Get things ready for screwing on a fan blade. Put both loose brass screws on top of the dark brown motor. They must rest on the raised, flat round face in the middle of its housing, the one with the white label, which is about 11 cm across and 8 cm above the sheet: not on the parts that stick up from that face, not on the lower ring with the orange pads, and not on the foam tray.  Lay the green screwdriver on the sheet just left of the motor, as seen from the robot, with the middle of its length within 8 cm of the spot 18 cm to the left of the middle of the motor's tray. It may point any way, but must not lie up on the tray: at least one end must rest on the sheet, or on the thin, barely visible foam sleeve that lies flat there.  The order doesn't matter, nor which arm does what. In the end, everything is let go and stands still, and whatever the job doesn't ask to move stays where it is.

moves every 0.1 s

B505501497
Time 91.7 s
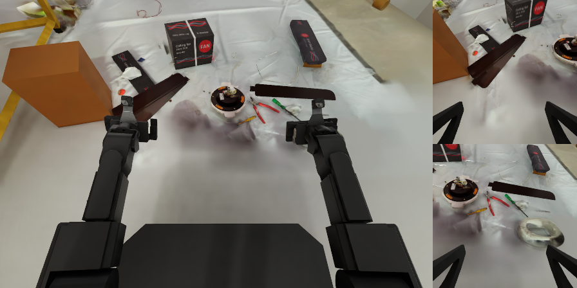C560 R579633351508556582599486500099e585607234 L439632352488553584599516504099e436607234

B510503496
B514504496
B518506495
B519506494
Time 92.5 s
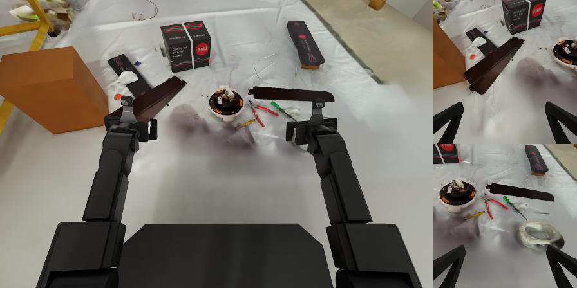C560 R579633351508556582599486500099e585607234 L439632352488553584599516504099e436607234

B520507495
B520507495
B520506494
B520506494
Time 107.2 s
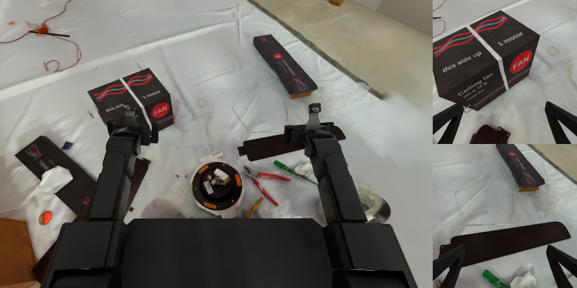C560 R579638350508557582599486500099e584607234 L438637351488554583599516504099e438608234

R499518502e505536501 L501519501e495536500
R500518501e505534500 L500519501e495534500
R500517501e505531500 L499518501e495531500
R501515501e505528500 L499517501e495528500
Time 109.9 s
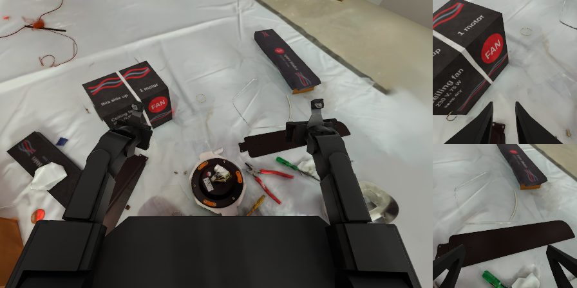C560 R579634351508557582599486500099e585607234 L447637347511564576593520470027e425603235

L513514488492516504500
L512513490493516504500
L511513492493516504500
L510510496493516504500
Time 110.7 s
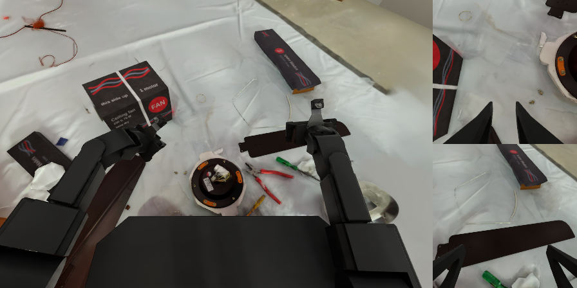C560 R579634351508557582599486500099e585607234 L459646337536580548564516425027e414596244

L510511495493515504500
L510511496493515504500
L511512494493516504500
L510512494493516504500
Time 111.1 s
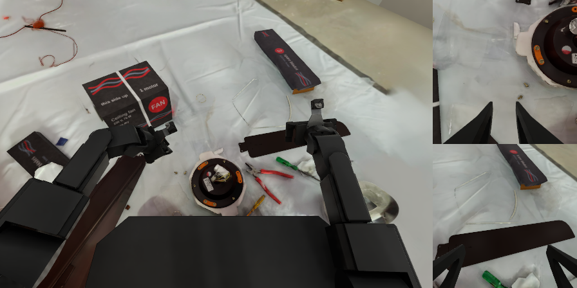C560 R579634351508557582599486500099e585607234 L465650333541586529542510410027e413592253

L509512495492516504500
L509512496493515505500
L510513497493515504500
L514515493493516503500
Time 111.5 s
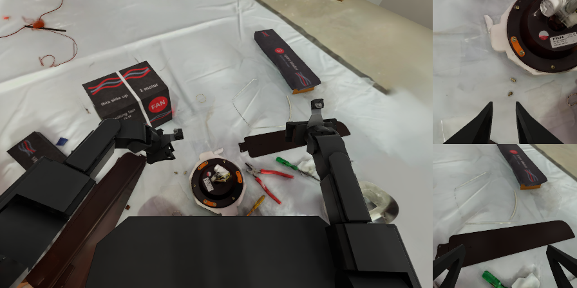C560 R579634351508557582599486500099e585607234 L467655329541591510519502402027e413589262

L513520497496508503500
L515520499
L513519496
L510516497
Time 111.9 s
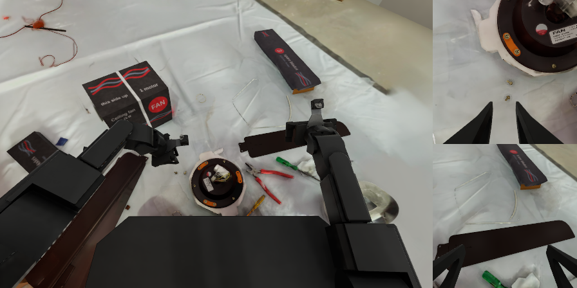C560 R579634351508557582599486500099e585607234 L470661328539592507515501401027e416588267

L509514498
L510511498
L510509499
L510509500
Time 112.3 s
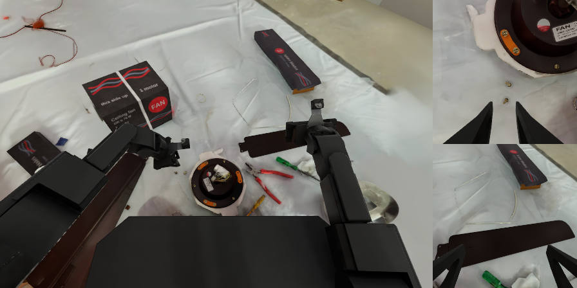C560 R579634351508557582599486500099e585607234 L470665327539592506515500401027e417589267

L510509499
L510508499
L509505500
L508503501
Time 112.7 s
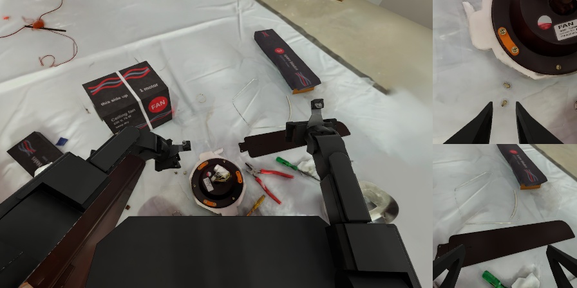C560 R579634351508557582599486500099e585607234 L471667327539592506515500401027e418589267

L509502501
L509502501
L509501502
L508501501
L507500502
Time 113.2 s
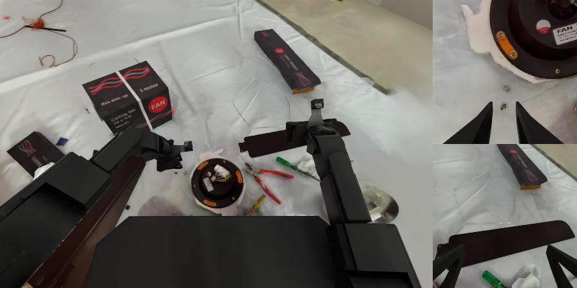C560 R579634351508557582599486500099e585607234 L473668326540592506515500401027e419589268

L503500502
L500500502
hold
hold
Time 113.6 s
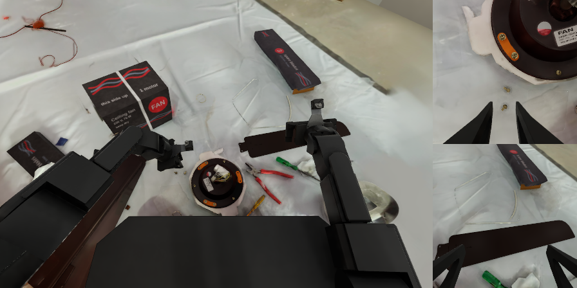C560 R579634351508557582599486500099e585607234 L473668327540592506515500401027e420590268

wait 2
L501516500499493502500
L501529500498488504500
L504529493497490503500
L500527490497490503500
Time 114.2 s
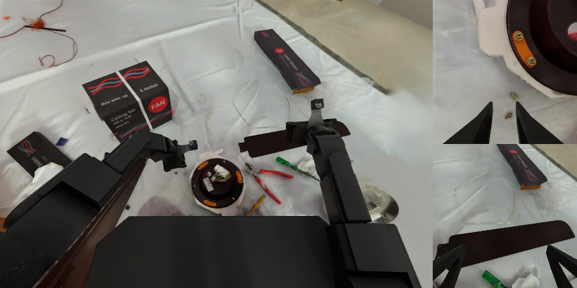C560 R579634351508557582599486500099e585607234 L474674330534593512527502404027e425592269

L496527489497490503500
L497527487496492502500
L500523488496493502500
L499519490497494502500
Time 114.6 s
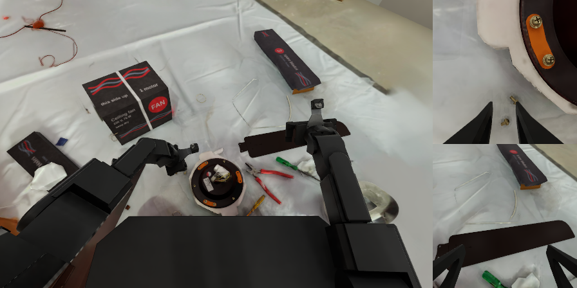C560 R579634351508557582599486500099e585607234 L474681330529595513537502407027e428594268

L499514490498496501500
L498513489498498500500
L499514489
L499513490
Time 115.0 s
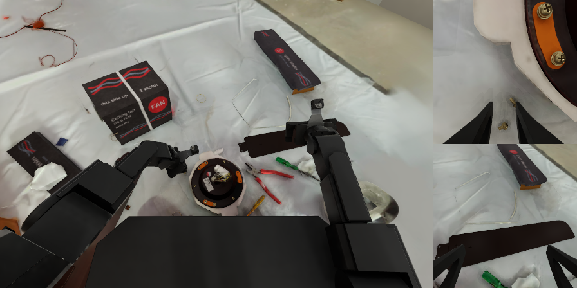C560 R579634351508557582599486500099e585607234 L473684329528595514539501408027e430595268

L501511491
L501509493
L501509492
L500509492
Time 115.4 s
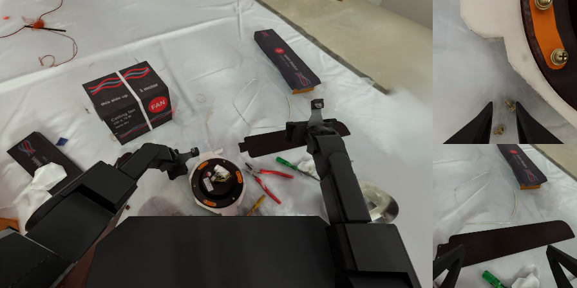C560 R579634351508557582599486500099e585607234 L474686328528595513540501408027e431595268

L500507493
L500506493
L500505494
L500504494
L500504494
L500504495
L500503496
L500503496
L500503497
L500503496
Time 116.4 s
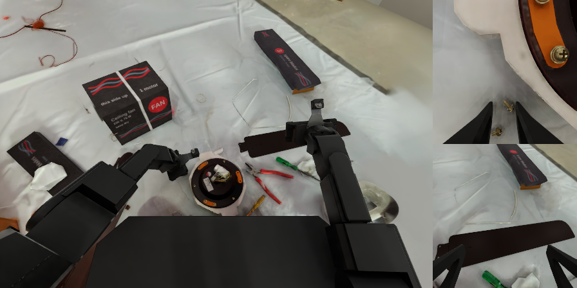C560 R579634351508557582599486500099e585607234 L474687327528595513540500408027e431595268

L500503497
L500502498
hold
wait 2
L499503500500500500495
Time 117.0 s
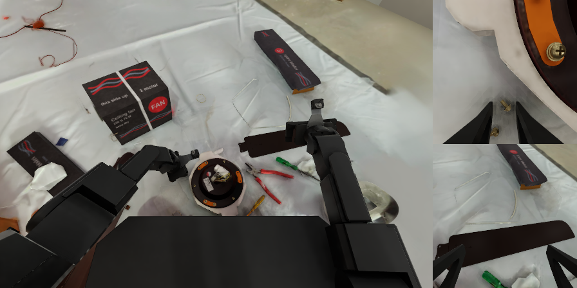C560 R579634351508557582599486500099e585607234 L474688326529595512539500408027e431595268

L499504500500500500495
L499504500499500501490
L500502501500500500490
L501501502500500500490
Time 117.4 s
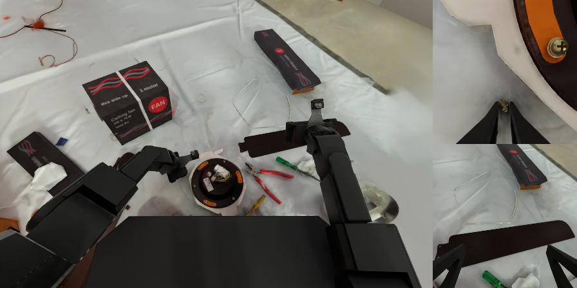C560 R579634351508557582599486500099e585607234 L473688326528595512539500408014e431595268

L501500503501500500493
L500500502500500500494
L501500502500500500495
L499478501500500500495
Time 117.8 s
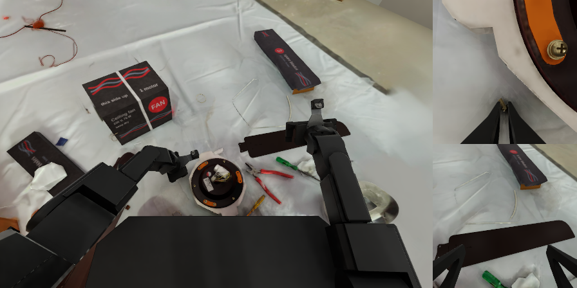C560 R579634351508557582599486500099e585607234 L474687325528596510539499408009e430595267

L498456501500500500495
L497443505504499498495
L489441508505499499495
L503454506505506497495
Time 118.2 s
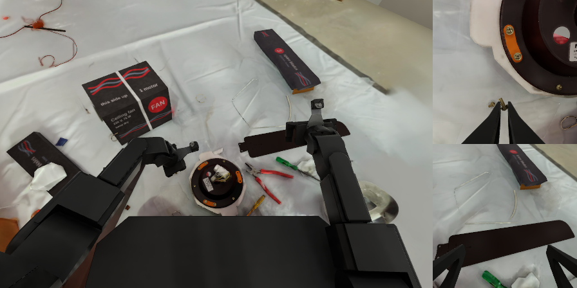C560 R579634351508557582599486500099e585607234 L475669324529595509538497407008e425597259

L515469501505513497505
L520485497502516497500
L522492498502518497500
L520495502503519499500
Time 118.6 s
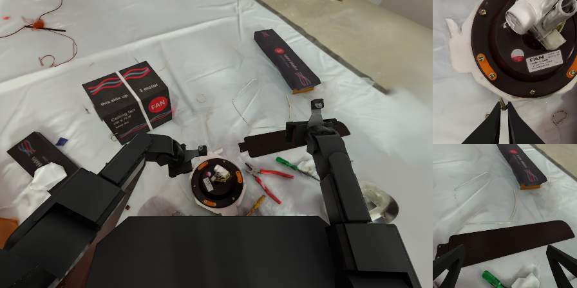C560 R579634351508557582599486500099e585607234 L483664320535594503514498401008e425596261

L520495503502519498500
L523497499501519498500
L524498499501518498500
L516498502501510498500
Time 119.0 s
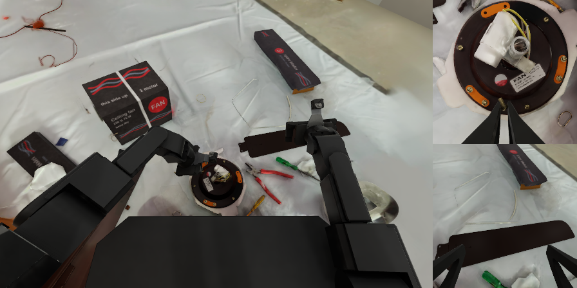C560 R579634351508557582599486500099e585607234 L493664317538592494488498401008e428593270

L510501504502505500500
L508506502501504500500
L511506501500504500500
L512502505501503500500
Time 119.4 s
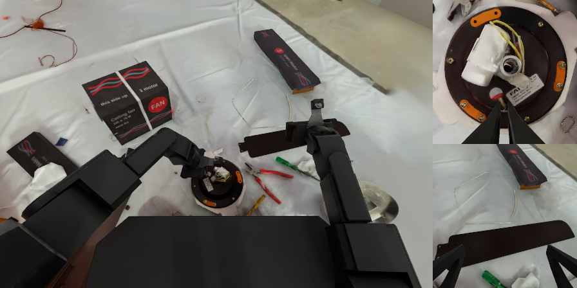C560 R579634351508557582599486500099e585607234 L496667315538592491482498402008e430592272

L509500506502502500500
L505501506502502500500
L504501505
L502501506
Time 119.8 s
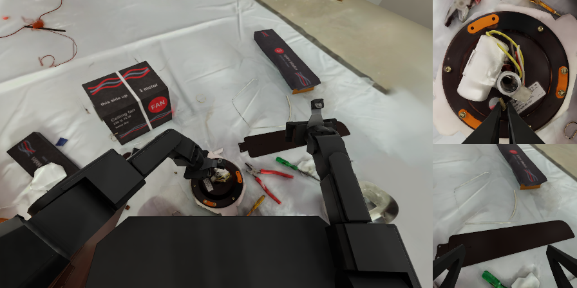C560 R579634351508557582599486500099e585607234 L498668315538592491480499402008e432592274

L501501508
L500502508
L500502508
L500500507
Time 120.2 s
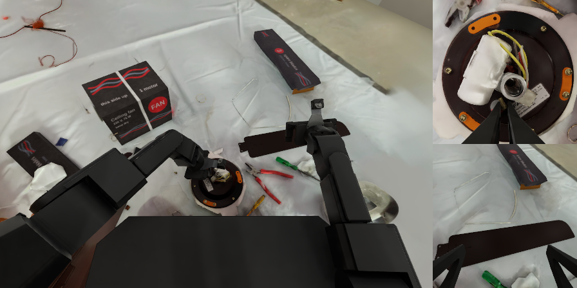C560 R579634351508557582599486500099e585607234 L499669316539592492480499402008e433592274

L500500505
L500500505
L500499505
L500500505
L500499505
L499500504
L500499503
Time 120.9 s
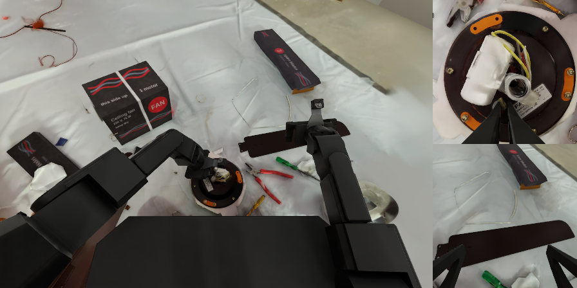C560 R579634351508557582599486500099e585607234 L499669316539592492480500402008e433592275

L499499503
L499500502
L500500502
hold
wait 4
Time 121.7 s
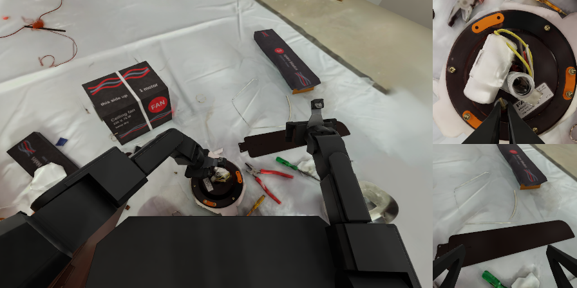C560 R579634351508557582599486500099e586607234 L499669317538592492480500402008e433591275

R500509496495494498460 L500500500500501500520
R500518493490489495460 L500500500500501500520
R504523491489488493460 L500500501500500500513
R502527491488487494471
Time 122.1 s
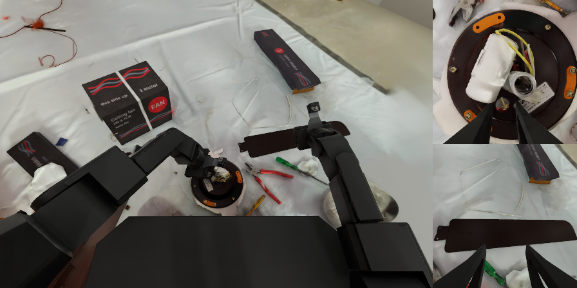C560 R578639347500565576597481517042e592605234 L499669317538592492480500402027e433591275

R500528492487487494487 L493490501
R502525494488488493500 L486479502
R502524494488488494500 L476481509501496499500
R502525492487487494500 L463493510501492501500
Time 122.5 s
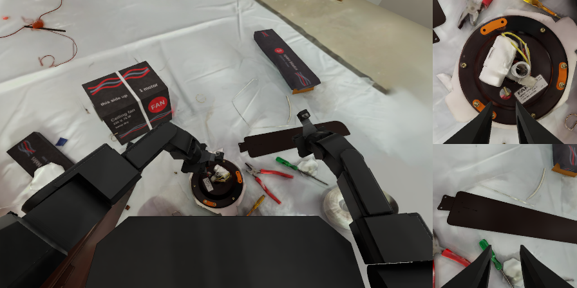C560 R578648344492578562589477539034e600601238 L495662319538592493482500402028e429590274

R503526493487488494500 L457502507500491503500
R504526494488488494500 L460505504500491502500
R503526494488488494500 L462508500499491502500
R504526492487488493500 L462509499498491502500
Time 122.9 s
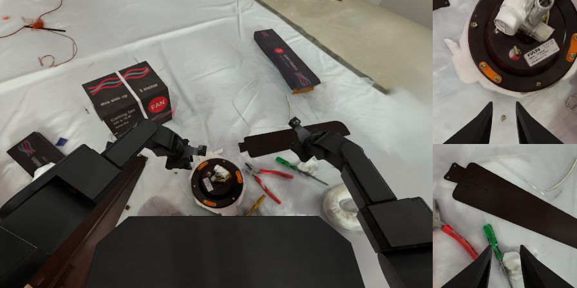C560 R577657340489588547577478559034e604597245 L481662323536593498493501400028e422589272

R505526493487488493500 L462513500498491502500
R505526494488488493500 L462519501499490502500
R507525496489489493500 L465526498498491504500
R507522495490491494500 L471527494497492504500
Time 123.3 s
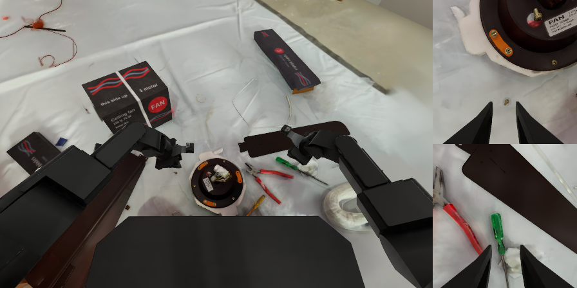C560 R577665338489594531563483575034e606594254 L471667327534594503504502400028e419588271

R508519496491493495500 L478525493497494503500
R507512498494497497500 L486518492498496501500
R507510499496498497500 L489516492498497502500
R504510498496496497500 L490516492498497502500
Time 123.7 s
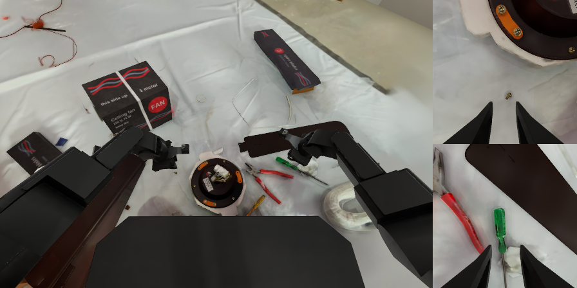C560 R578668337490597524558486580034e606592259 L466672328532594505510502401028e419588271

R504511498495496497500 L489517491497497501500
R503509500496497497500 L491515491498498501500
R502508500497497497500 L492513493
R499509498496497498500 L495511494498498501500
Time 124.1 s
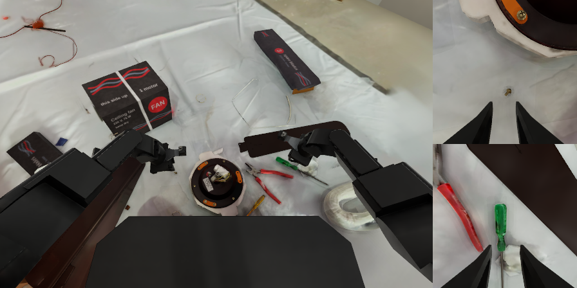C560 R580671336493598519553488584034e606590262 L463676327532595505513501401028e419588271

R499509498496497498500 L494512494498498502500
R500508500497498498500 L497510495
R499505500 L500508495
R497504500 L500506494
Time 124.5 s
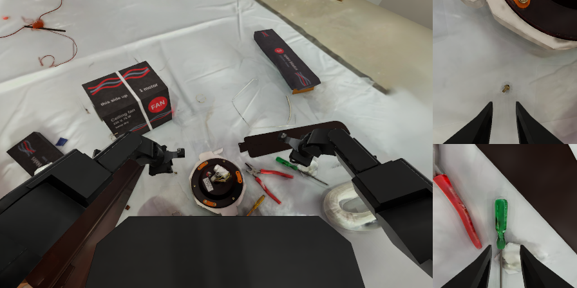C560 R581672336494599516551489585034e606589264 L462678326530595505514500401028e419588271

R496503501 L501504496
R496503501 L502503496
R496503501 L501503496
R495503501 L502503496
